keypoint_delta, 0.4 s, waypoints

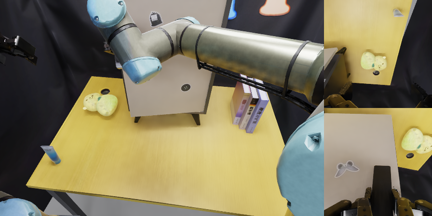R -119 383 630, -3 74 68, -99 5 -10, 32. L -409 328 498, 2 88 47, -100 0 4, 88. Camera 896, 0 73 69, 100 1 0

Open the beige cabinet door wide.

R505500494462500499525496505
